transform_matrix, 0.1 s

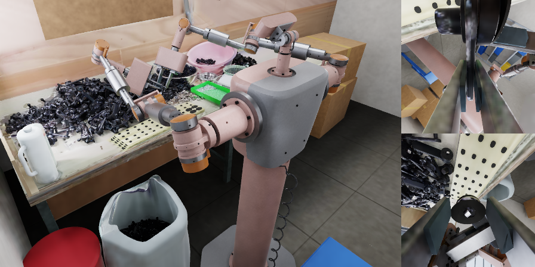R 556 109 196, -11 55 -83, -91 -40 -15, 38. L 512 144 200, -53 -71 -47, 21 -64 74, 6. Camera -487 752 740, 63 -53 -56, -64 -77 0
right matrix: 0.407 -0.907 -0.107 0.556 -0.735 -0.395 0.550 0.109 -0.541 -0.146 -0.828 0.196; gripper: 0.038
left matrix: 0.824 0.206 -0.528 0.512 -0.293 -0.644 -0.707 0.144 -0.485 0.737 -0.470 0.200; gripper: 0.006

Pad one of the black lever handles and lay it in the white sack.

right matrix: 0.408 -0.906 -0.110 0.557 -0.730 -0.396 0.556 0.107 -0.548 -0.146 -0.824 0.200; gripper: 0.036
left matrix: 0.827 0.201 -0.525 0.513 -0.295 -0.640 -0.710 0.143 -0.479 0.742 -0.469 0.202; gripper: 0.000
